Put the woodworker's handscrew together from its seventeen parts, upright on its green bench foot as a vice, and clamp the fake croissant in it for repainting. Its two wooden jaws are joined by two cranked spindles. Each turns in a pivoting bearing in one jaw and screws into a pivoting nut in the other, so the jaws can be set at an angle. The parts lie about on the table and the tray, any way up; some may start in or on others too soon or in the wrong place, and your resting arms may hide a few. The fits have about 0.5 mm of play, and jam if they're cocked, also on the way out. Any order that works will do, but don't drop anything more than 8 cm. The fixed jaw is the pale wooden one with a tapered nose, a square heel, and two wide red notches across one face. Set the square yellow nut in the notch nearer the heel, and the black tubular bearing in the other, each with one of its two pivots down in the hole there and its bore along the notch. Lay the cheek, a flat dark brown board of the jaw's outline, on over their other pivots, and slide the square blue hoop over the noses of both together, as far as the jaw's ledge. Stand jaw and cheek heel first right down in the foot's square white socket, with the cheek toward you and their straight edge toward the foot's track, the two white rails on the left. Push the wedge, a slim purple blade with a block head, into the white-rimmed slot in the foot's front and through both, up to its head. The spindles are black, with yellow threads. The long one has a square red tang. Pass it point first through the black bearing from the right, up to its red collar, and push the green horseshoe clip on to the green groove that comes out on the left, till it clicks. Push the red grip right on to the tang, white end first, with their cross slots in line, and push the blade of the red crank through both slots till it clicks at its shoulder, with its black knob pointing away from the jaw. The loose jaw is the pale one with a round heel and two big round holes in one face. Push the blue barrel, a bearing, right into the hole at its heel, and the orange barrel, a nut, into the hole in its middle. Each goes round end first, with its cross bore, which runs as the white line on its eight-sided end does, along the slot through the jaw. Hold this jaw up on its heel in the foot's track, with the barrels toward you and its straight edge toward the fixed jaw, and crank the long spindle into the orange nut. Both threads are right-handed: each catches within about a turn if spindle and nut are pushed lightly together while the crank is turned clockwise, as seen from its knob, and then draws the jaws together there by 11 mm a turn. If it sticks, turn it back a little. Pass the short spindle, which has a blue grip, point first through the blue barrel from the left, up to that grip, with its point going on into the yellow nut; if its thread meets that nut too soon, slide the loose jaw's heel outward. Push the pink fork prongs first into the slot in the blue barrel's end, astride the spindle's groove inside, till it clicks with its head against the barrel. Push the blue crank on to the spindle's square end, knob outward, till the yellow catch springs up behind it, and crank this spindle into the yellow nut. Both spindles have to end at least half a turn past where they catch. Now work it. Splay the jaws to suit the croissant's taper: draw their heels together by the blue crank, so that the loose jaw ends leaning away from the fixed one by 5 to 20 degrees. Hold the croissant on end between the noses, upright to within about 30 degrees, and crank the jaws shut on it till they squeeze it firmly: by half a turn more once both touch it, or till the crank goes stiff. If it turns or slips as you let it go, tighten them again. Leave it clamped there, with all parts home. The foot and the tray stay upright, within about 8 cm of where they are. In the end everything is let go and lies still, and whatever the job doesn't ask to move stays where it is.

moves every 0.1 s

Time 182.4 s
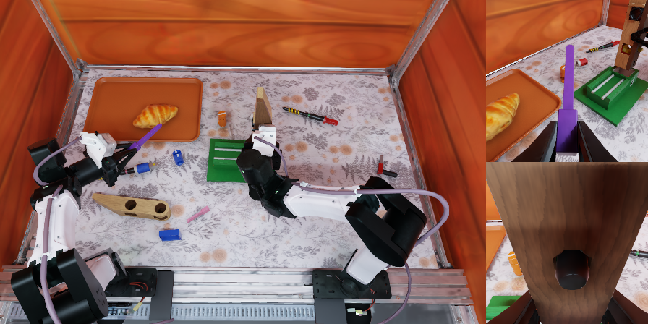C561 R513697378503526597600502496042 L434686360571524567568503427014

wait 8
R500504500
R500507500499501499500
R500509500
R500509500
R501509500
R501509500
R501509500
R501509500
R501509500
R501509500
R501509500
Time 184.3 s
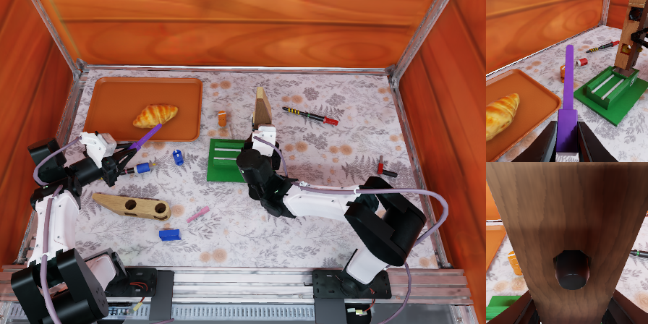C561 R513697378503526596600501496042 L434686360571524567568503427014

R501507500
R501503500
hold
hold
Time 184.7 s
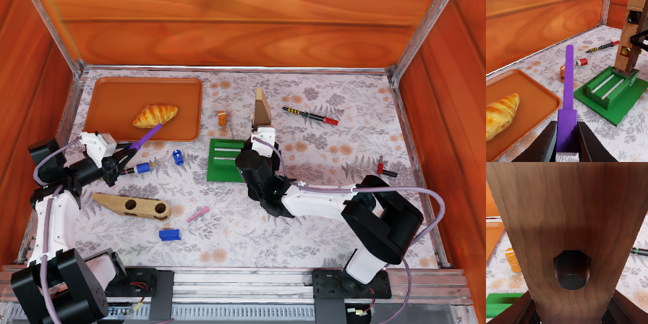C561 R513699378504527596600500496042 L434686360571524567568503427014

hold
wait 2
R500503499
R499507499
R499509499
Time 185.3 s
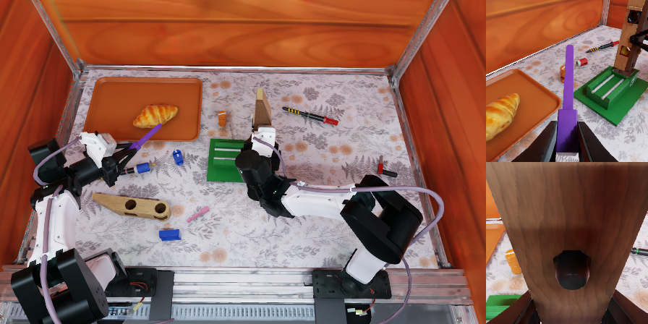C561 R513699379505526596600501495042 L434686360571524567568503427014

R500509499
R501507498
R501504498
R501504498
